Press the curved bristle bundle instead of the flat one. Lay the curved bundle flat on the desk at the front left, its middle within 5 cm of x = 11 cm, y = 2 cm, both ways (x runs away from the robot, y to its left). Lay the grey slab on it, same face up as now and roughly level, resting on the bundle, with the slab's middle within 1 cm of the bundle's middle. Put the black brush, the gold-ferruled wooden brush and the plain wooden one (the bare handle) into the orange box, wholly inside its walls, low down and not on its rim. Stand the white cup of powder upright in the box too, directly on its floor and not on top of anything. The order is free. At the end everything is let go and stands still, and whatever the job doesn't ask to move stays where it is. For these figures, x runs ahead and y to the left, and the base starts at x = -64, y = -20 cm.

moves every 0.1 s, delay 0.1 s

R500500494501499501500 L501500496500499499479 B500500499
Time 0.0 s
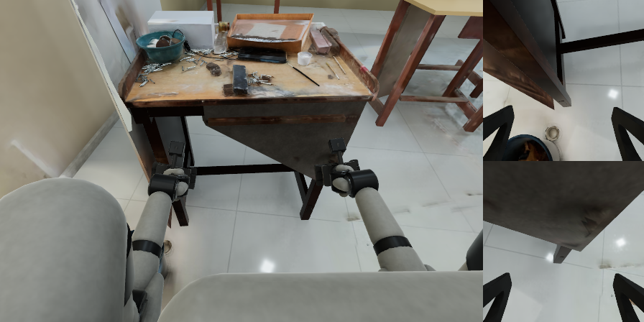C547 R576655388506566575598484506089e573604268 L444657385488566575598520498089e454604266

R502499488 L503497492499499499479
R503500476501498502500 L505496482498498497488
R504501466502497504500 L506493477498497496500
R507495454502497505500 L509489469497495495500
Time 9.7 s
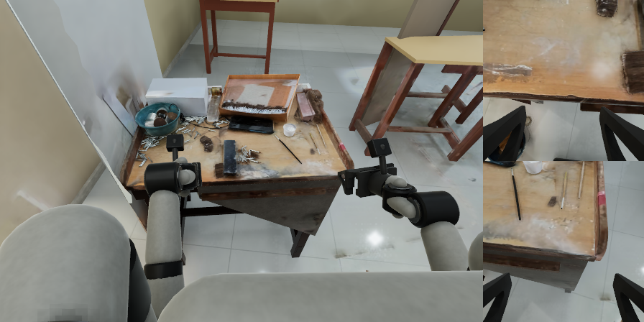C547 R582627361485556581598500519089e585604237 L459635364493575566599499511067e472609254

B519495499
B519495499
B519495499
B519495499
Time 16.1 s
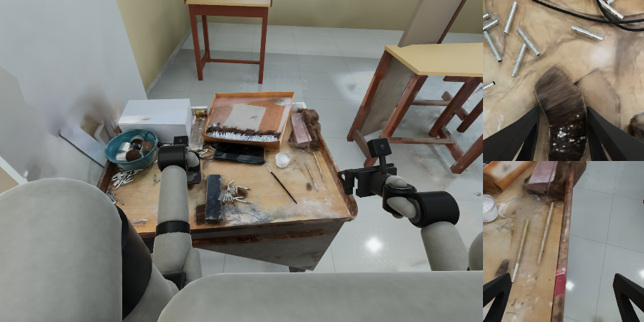C546 R576627361485556582598500518089e578603237 L452649374494586550599500512042e466602272

L500496500
L500493500
L500487499
L499481499
L495479495
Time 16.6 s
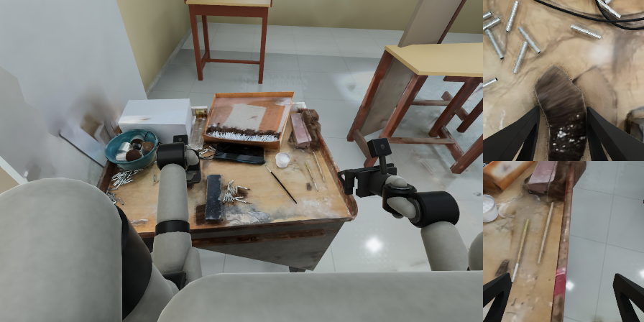C546 R576627361485556582598500518089e578603237 L452646373495587549599499512042e465602272

L490479490
L490486489
L492495488
L498500492
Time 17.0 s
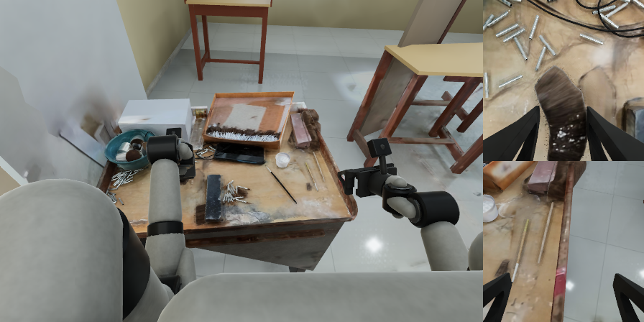C546 R576627361485556582598500518089e578603237 L449640370493586550599501513042e463603271

L500500497
L500499500
hold
L498499496500504499490
L495499491500507499490
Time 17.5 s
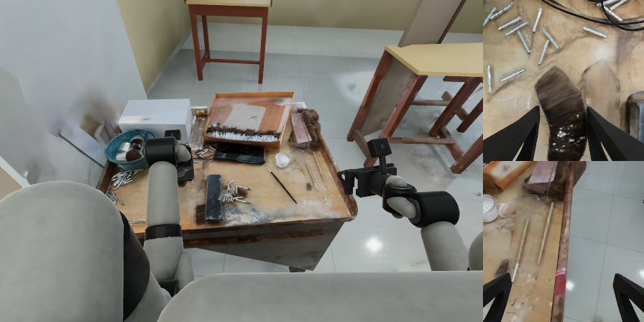C546 R576627361485556582598500518089e578603237 L449639369495586550599499510042e459603268

L487499482500514501490
L484500475499519501490
L477501469499523502490
L477501468500525501490
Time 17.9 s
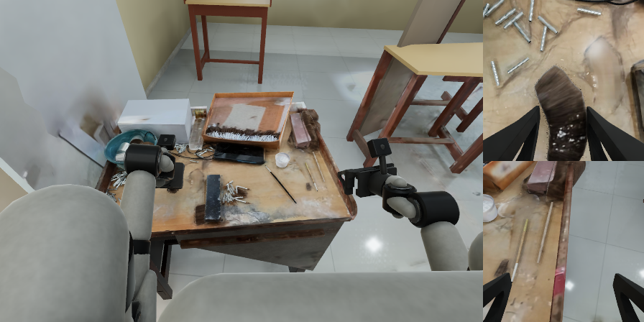C546 R576627361485556582598500518089e578603237 L444639361509586550599498486042e443601259

L476507470499521502490
L482514474499517502490
L491520483499510501490
L496523489499504500490e492495489
